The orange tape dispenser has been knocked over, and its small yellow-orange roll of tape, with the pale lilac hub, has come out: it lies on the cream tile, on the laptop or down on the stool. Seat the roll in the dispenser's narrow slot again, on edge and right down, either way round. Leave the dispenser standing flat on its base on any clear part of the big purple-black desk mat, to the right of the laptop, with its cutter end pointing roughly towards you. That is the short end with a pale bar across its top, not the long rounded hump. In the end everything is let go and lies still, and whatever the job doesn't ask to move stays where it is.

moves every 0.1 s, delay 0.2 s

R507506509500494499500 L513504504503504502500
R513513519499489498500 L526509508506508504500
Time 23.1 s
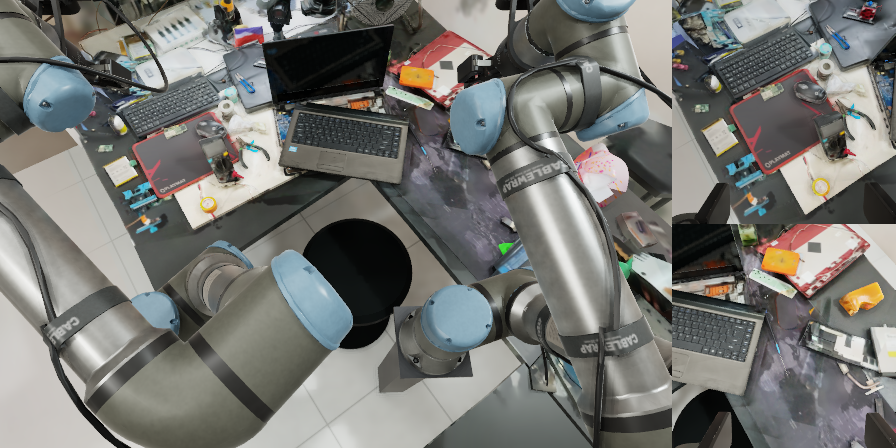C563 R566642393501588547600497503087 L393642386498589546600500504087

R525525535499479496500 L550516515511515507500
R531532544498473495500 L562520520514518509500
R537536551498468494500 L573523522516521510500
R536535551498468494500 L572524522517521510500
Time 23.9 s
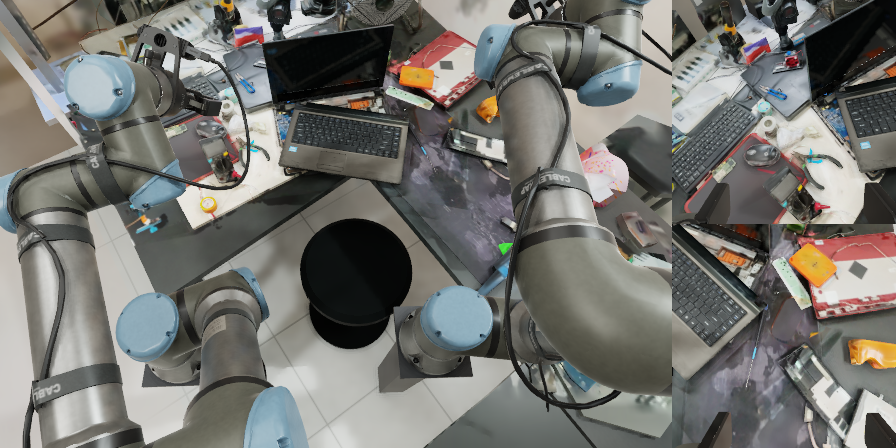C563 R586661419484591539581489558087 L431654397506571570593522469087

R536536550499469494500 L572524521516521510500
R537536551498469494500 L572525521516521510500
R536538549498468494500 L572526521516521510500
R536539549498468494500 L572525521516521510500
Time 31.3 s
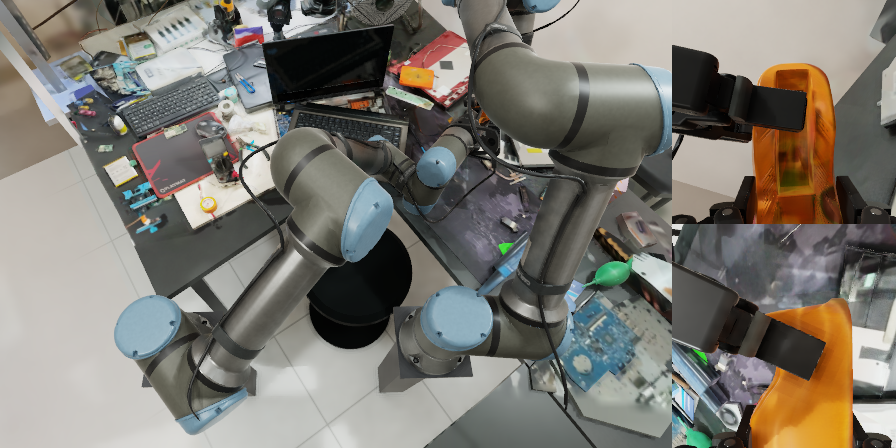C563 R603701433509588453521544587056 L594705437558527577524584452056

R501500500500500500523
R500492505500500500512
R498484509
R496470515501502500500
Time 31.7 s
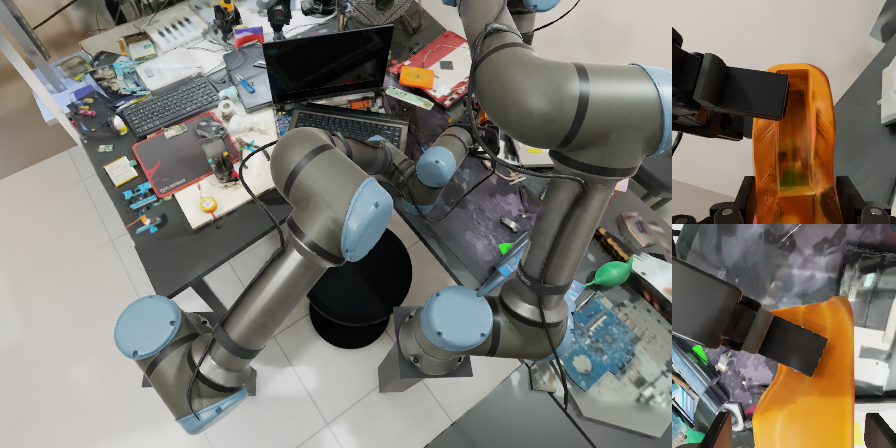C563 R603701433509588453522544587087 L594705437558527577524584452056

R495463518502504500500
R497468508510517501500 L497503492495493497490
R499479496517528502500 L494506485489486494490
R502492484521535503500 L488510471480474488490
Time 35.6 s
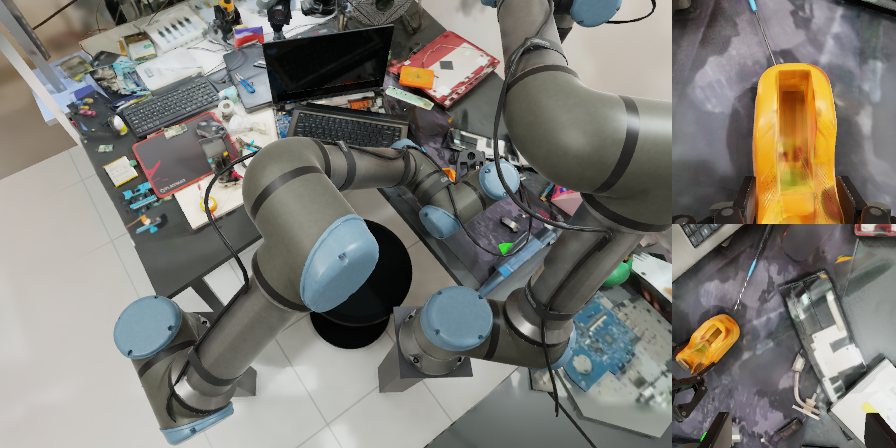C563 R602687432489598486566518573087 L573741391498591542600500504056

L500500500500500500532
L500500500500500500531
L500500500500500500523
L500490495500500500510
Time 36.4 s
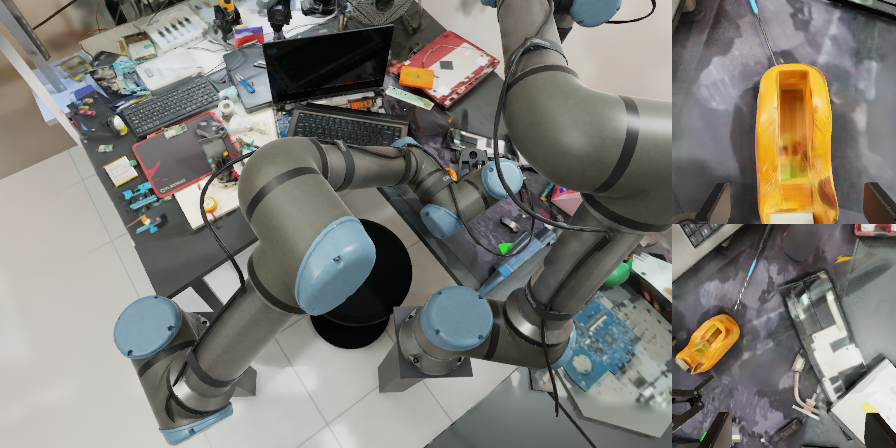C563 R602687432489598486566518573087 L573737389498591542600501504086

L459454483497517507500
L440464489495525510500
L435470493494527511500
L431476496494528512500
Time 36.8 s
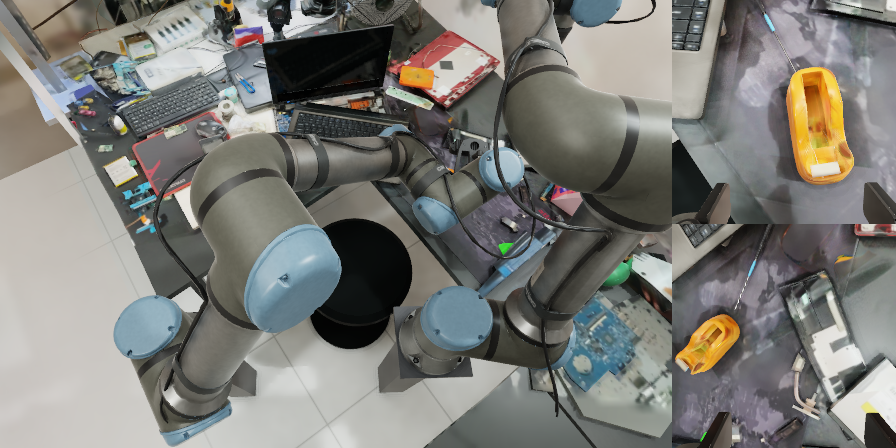C563 R602687432489598486566518573087 L563721382499592540599506489086

L432476497495528512500
R496504489503505500500 L430479496495528512500
R491509478506510500500 L429483496494529512500
R483517459511519501500 L428490496494528512500
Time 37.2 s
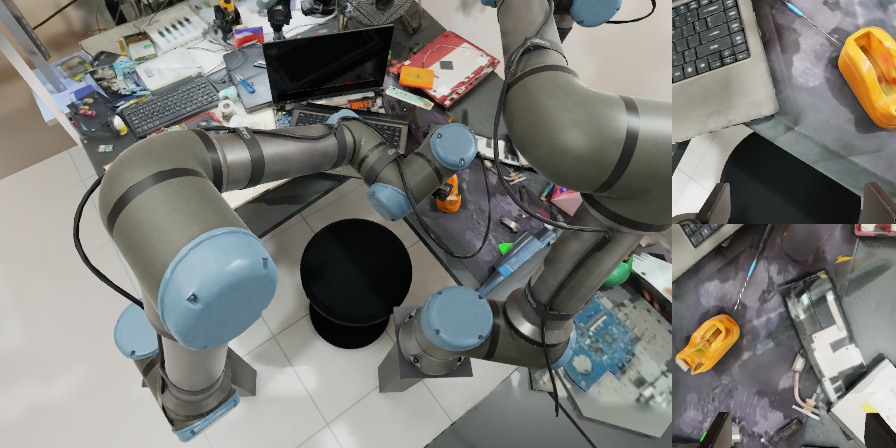C563 R602687432489598486566518573087 L542713382498594535589517459086

R479522449514524502500 L427495496494528512500
R476525440516527502500 L427500496494528512500
R476524441517527502500 L427501496494528512500
R476525441517527501500 L427503496494528512500
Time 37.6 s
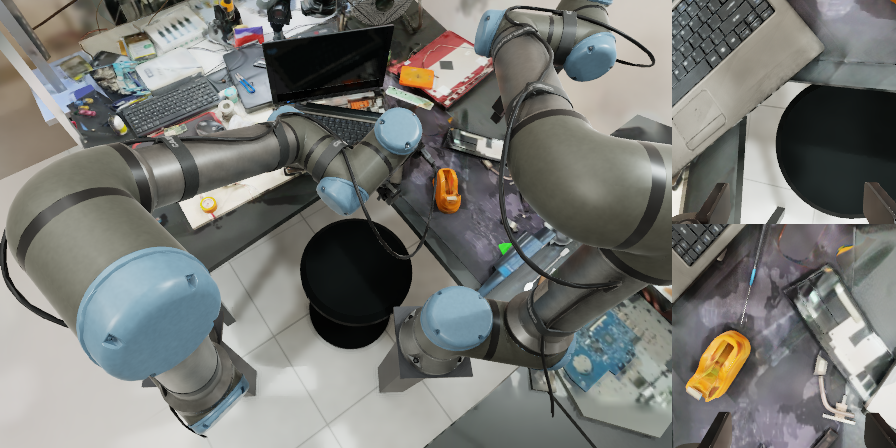C563 R596693417487599503582509556087 L512708381494596529561526426086

R476525441517527502500 L427503496495528512500
R475528443515526502500 L427503496495528511500
R474530445515525502500 L427503496494528511500
R472537459511519501500 L427502496494528512500
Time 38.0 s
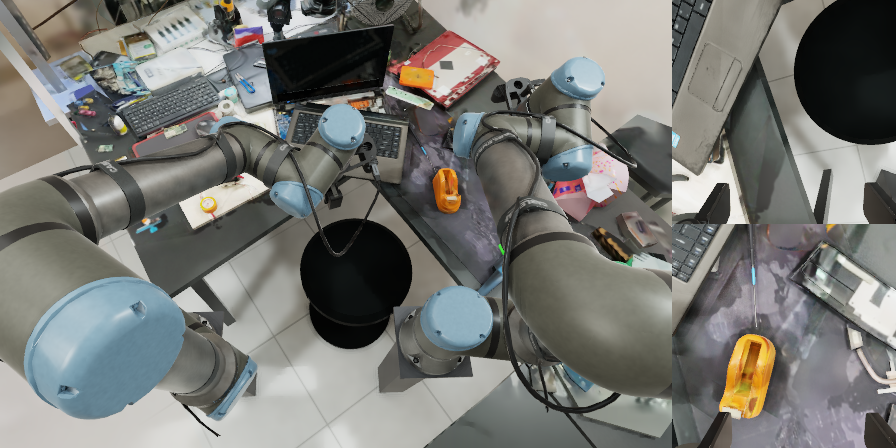C563 R588701398491596525595501530087 L489709381489596525531527409086

R471543472508513501500 L428503497494529512500
R477536488503505500500 L428506496495529512500
R484527494 L428509496494529512500
R493511500 L430517496494528512500
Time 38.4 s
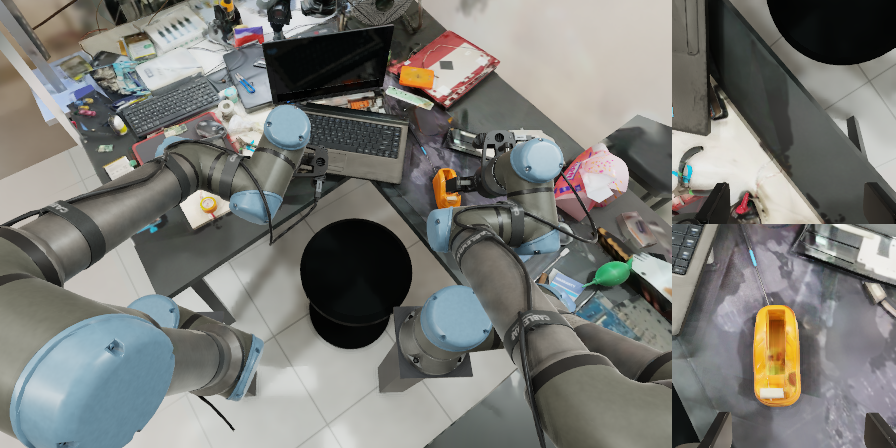C563 R576716382498591542600500504087 L459711380483596523488522403086

R497506499 L431523497494528513500
L438530497495527512500
L443533497495526511500
L459527497496519508500
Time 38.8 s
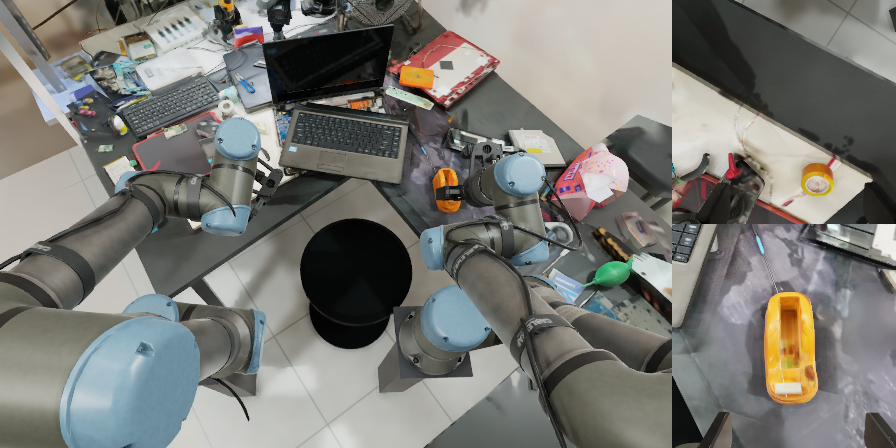C563 R573721381499591542600500503087 L434717380477594524452510413086

L471519497497513506500
L488508499499506502500
L495504499
hold
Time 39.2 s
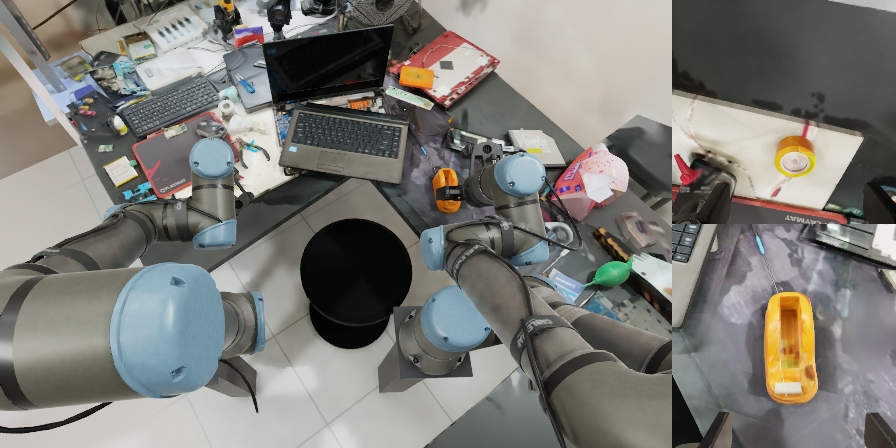C563 R573721381499591542600500503087 L419726380473593526433501426086

hold
hold
L496512503500500501482
L492524507500500501482
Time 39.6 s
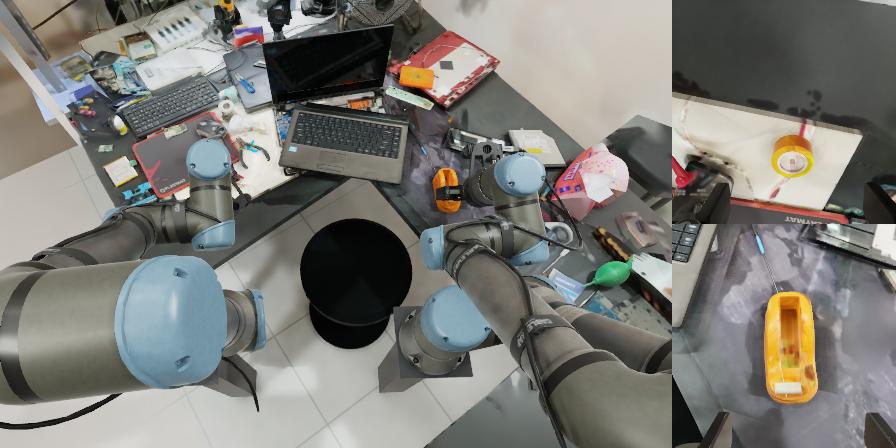C563 R573721381499591542600500503087 L419726380473593526432501427086

L489533509499500500479
L489532508499500500494
L491529507
L492527506
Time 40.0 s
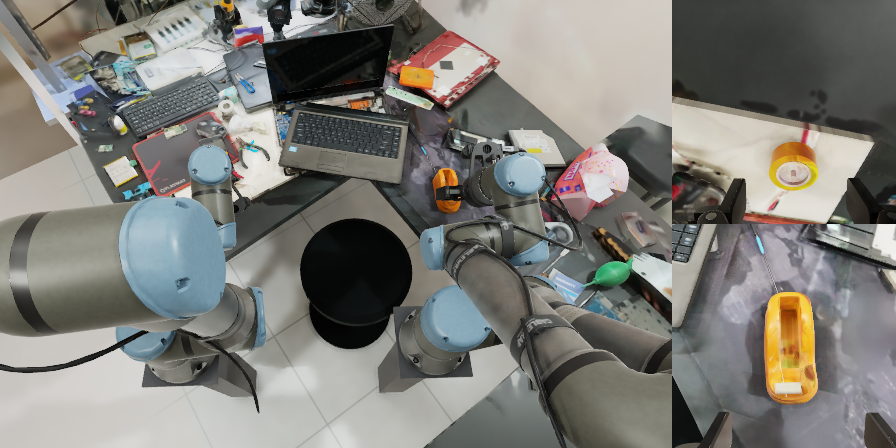C563 R573721381499591542600500503087 L416733382473593526432501427068

L494520505500500500462
L496514503500500500462
L498506501500500500462
L499503500500500500478
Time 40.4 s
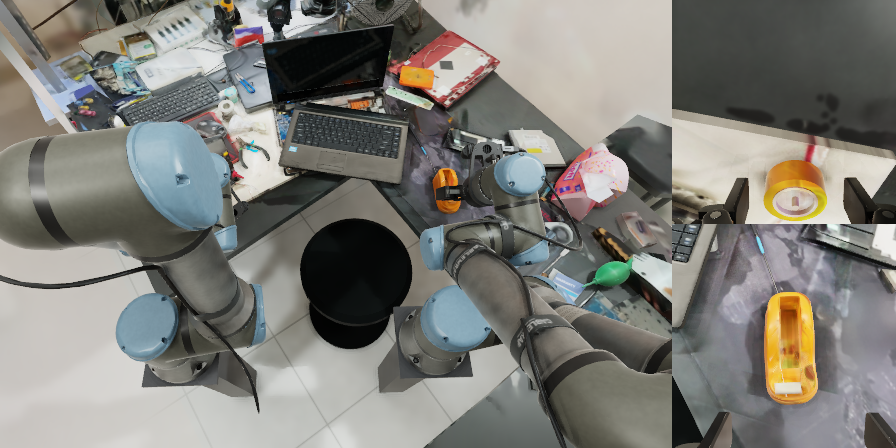C563 R573721381499591542600500503087 L413743385473593526432500427057

L500501499500500500486
L500501499499500500486
L501501498499500499486
L501502498
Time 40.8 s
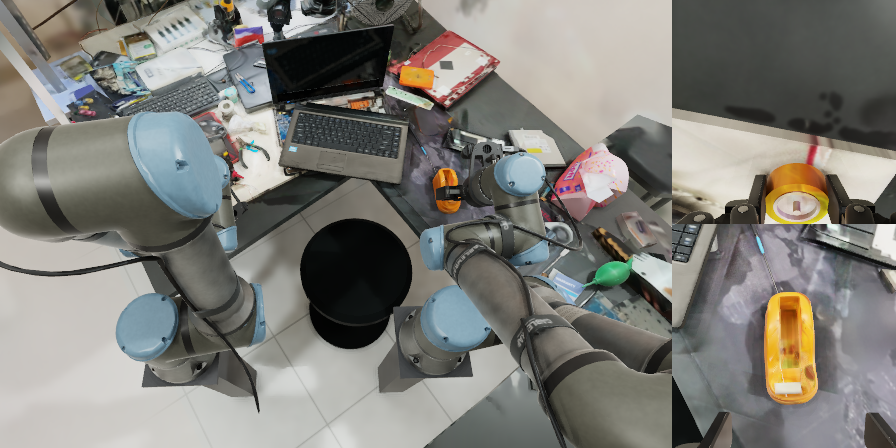C563 R573721381499591542600500503087 L413744386472592526432501427042

L501502499
L500501499
hold
L500501498
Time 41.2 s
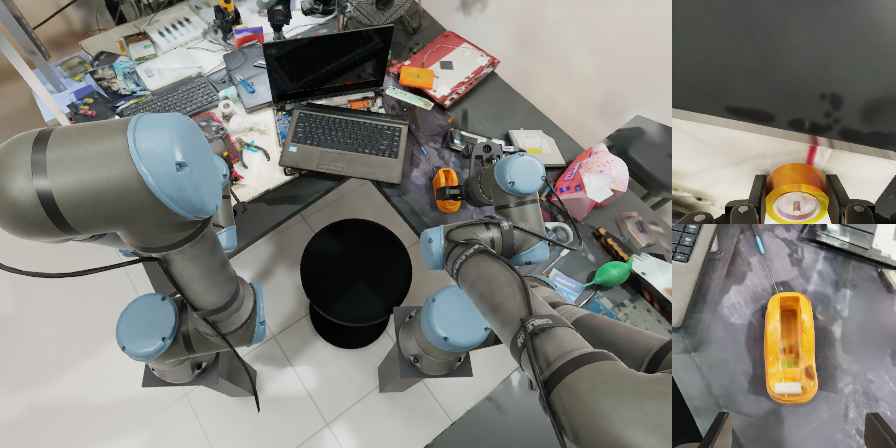C563 R573721381499591542600500503087 L413744386473593526432501427042

L500501499
L500501499
L500491499
L500480499
L517463502499498495490
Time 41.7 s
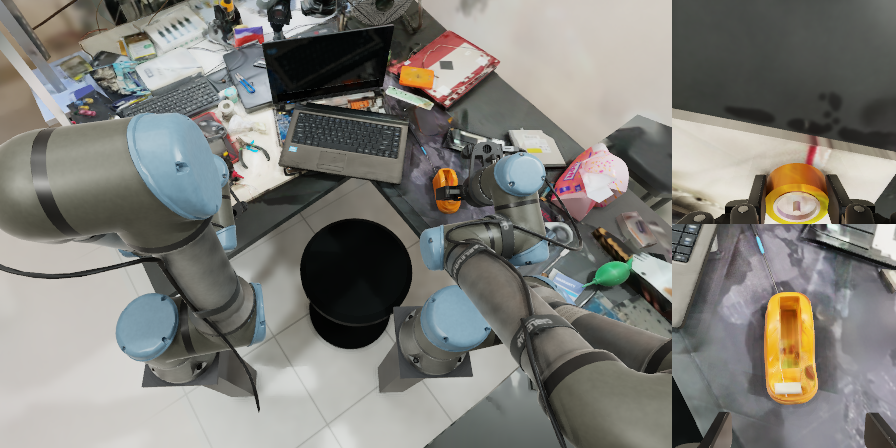C563 R573721381499591542600500503087 L413744385473593526432501427042

L533456505497496490490
L555458509495493484490
L564467509494492481490
L571473510494491479490
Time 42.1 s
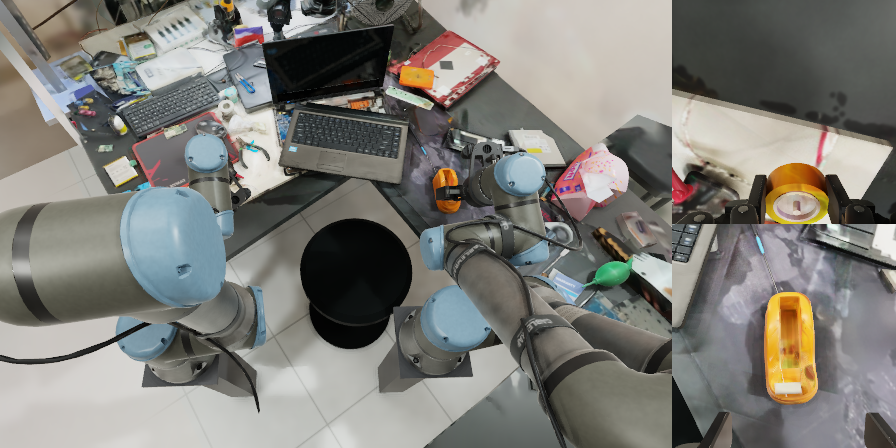C563 R573721381499591542600500503087 L421732386480596522434503425042

L571473510494491478490
L571473510493491478490
L571473509493491478490
L572477510493491479490
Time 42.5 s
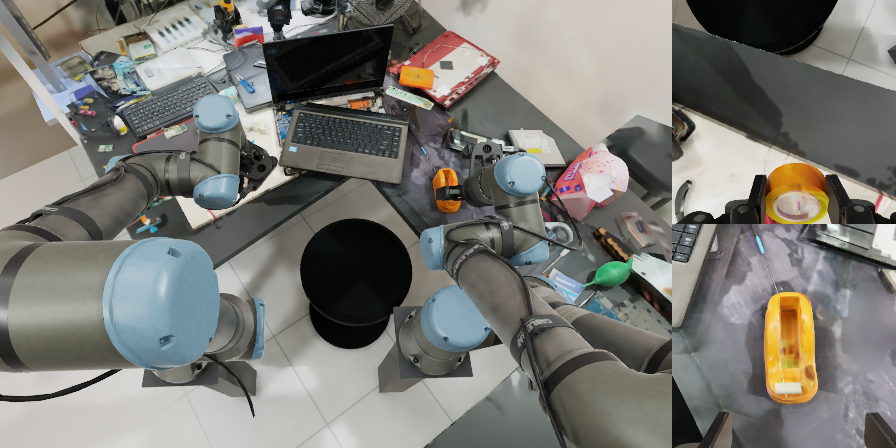C563 R573721381499591542600500503087 L443722388501599513444511418042

L573481510493491479490
L574489510492491479490
L574493510492491478490
L575497511493491478490
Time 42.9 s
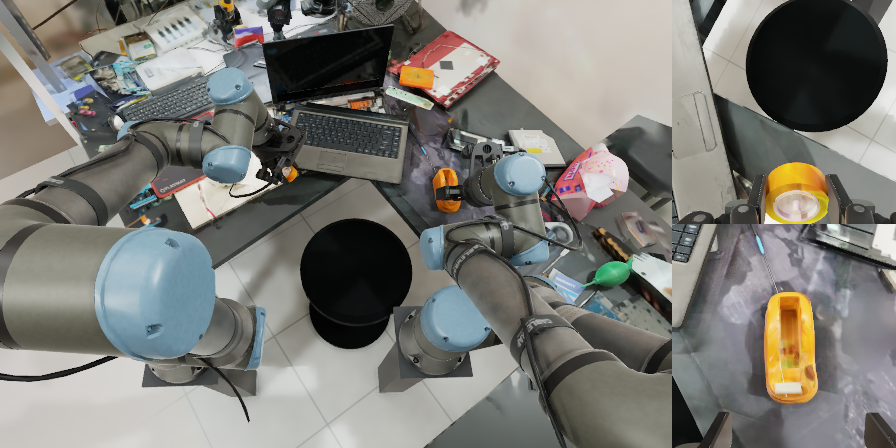C563 R573721381499591542600500503087 L472713391530595504459517410042

L575497511493491478490
L576498511493491479490
L575498511493491479490
L575498511493491478490
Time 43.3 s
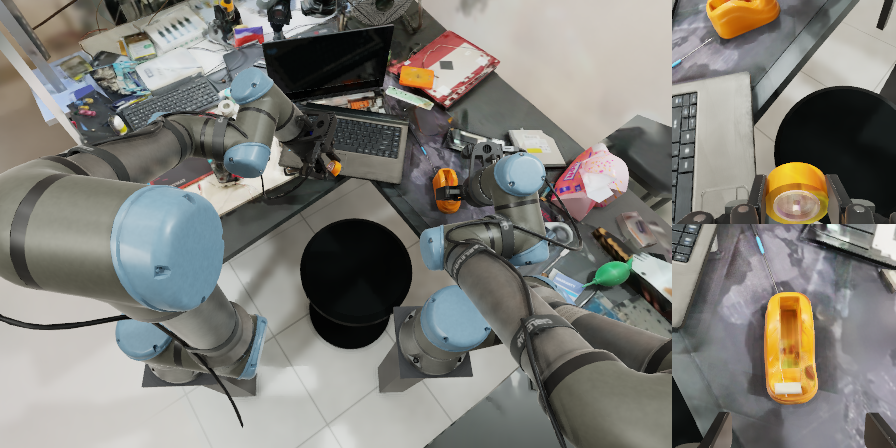C563 R573721381499591542600500503087 L500712394554584500475516405042

L575498511493491478490
L575498511493492478490
L575498511493492479490
L574500510493492479490
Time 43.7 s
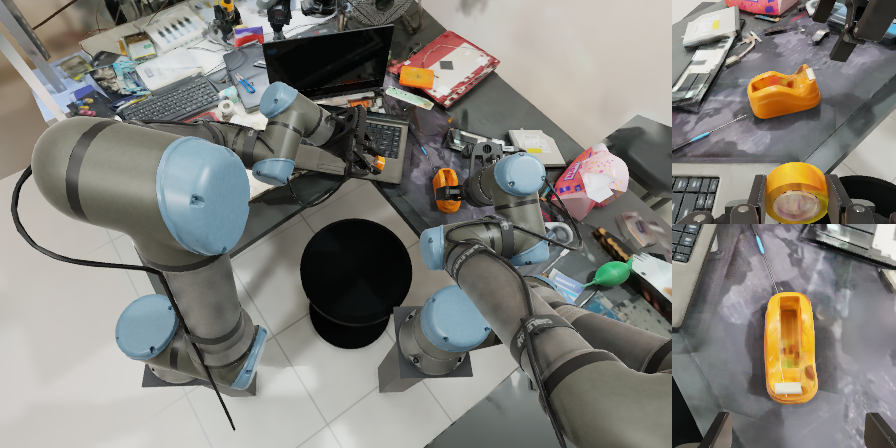C563 R573721381499591542600500503087 L527711397575566500490512401042

L575501510492491479490
L567511508494493483490
L560520507495495488490
L543529505498498494490
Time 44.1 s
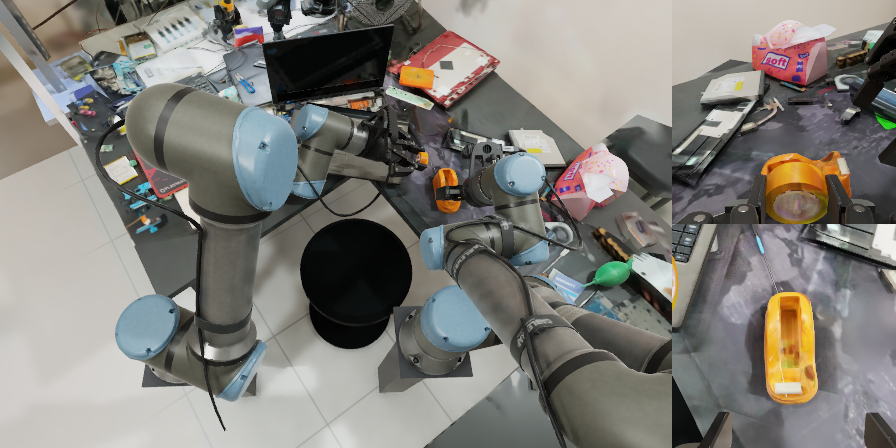C563 R573721381499591542600500503087 L555711400590544504503504400042

L533531503
L518524502
L513516501
L505506501
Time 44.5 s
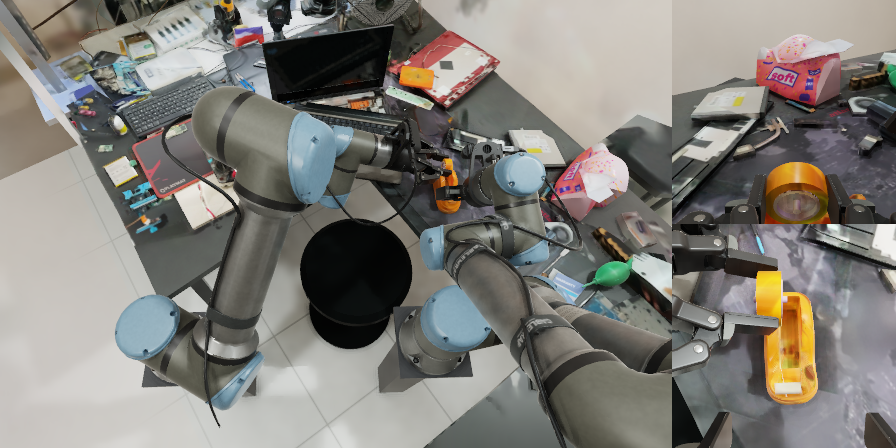C563 R573721381499591542600500503087 L570720402593537505506500400042

L503503500
hold
hold
L501501500
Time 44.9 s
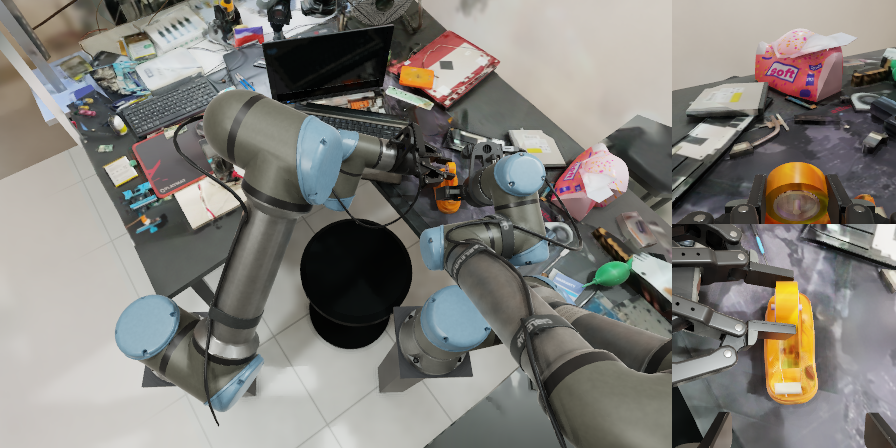C563 R573721381499591542600500503087 L572723402593537505506500400042

L501502500
L501503500
L501503500
L502503500
L502503500
L501502500
L500502500
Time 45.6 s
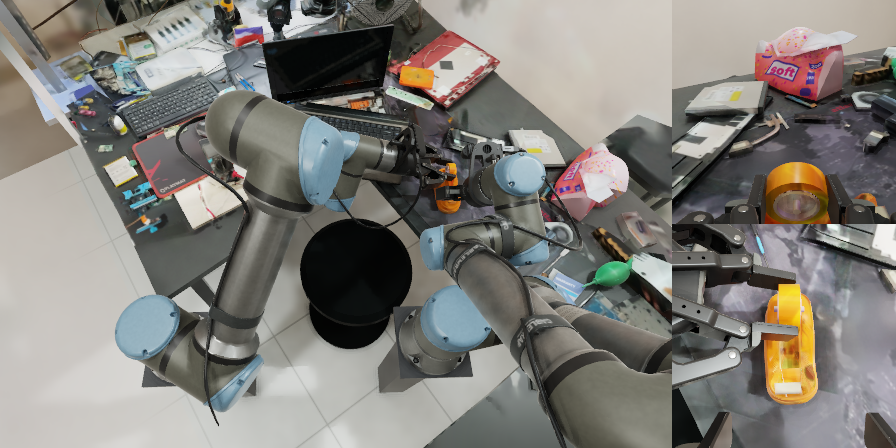C563 R573721381499591542600500503087 L573724402593537505506500400042

L500502500
L500503500
L500503500
L500503500
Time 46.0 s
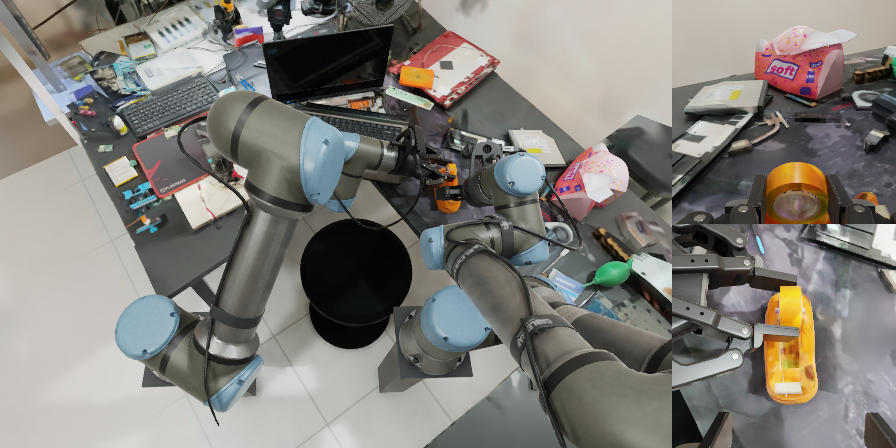C563 R573721381499591542600500503087 L573725402593537505506500400042

L500503500
L500503500
L500503500
hold
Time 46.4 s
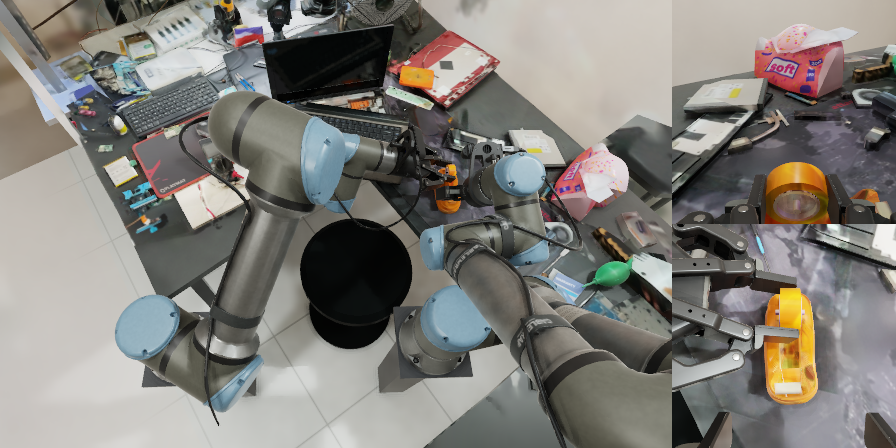C563 R573721381499591542600500503087 L573725402593537505506500400042

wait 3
L500503500
L500506500
L500508500
L500507500
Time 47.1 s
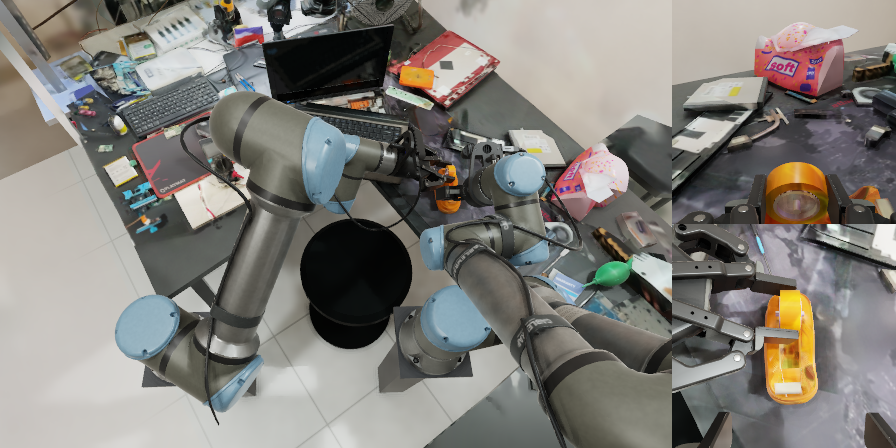C563 R573721381499591542600500503087 L573726402593537505506500400042

L500505500500500501514
L500503500500500501514
L500501500500500501514
L500499500500500500507
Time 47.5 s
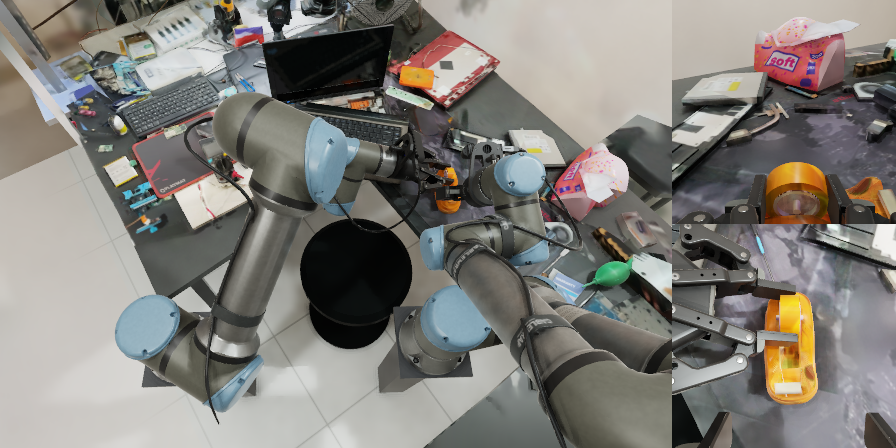C563 R573721381499591542600500503087 L573729402593537505506500400045

hold
hold
hold
hold
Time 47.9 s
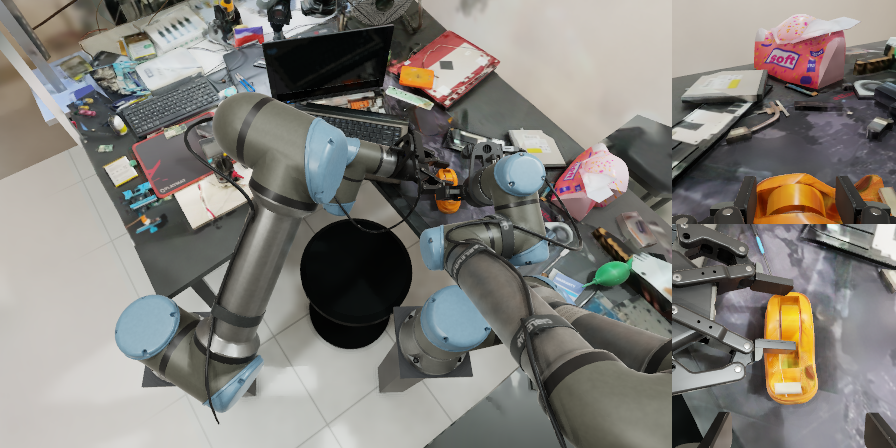C563 R573721381499591542600500503087 L573729402592538505506500400055

hold
L494487500
L488474499
L476459499500500500523
L470454498500500500523
L473462498500500500532
L482475499500500500519
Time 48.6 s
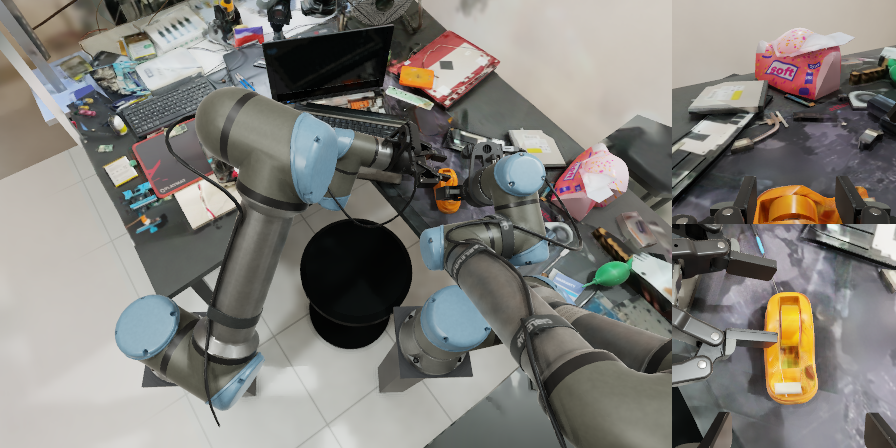C563 R573721381499591542600500503087 L568719401592538505506500400061

L492491500500500500508
L497496501
hold
hold
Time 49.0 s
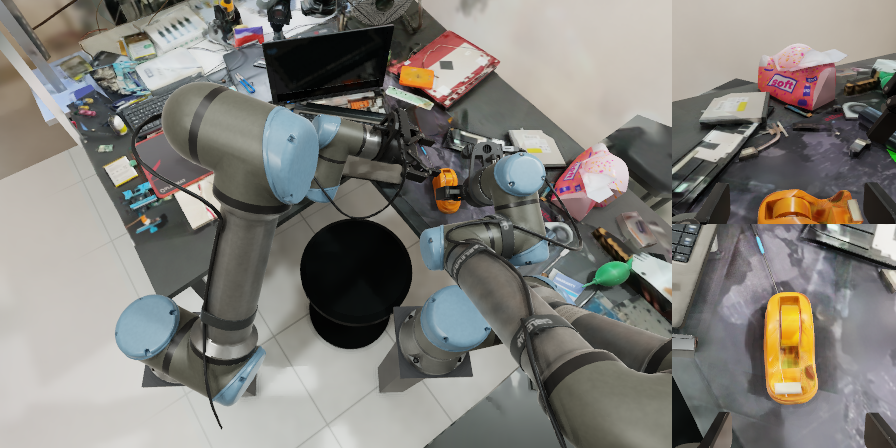C563 R573721381499591542600500503087 L562711401592538505506500400087

hold
hold
hold
hold
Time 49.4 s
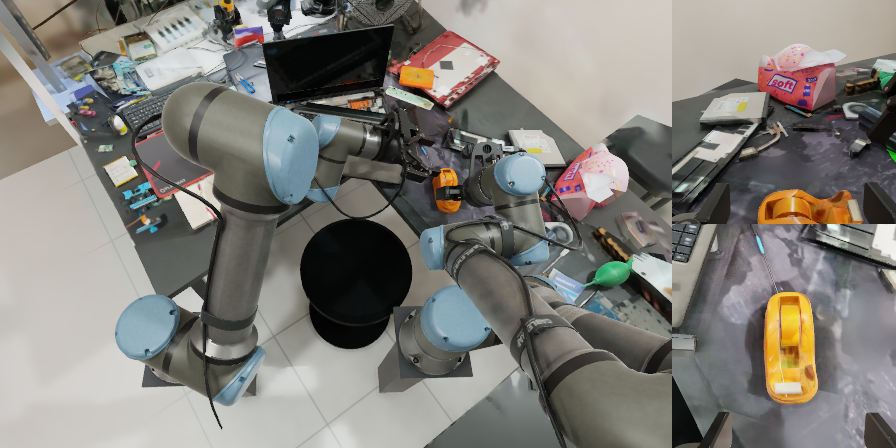C563 R573721381499591542600500503087 L562711401592538505506500400087

hold
hold
hold
hold
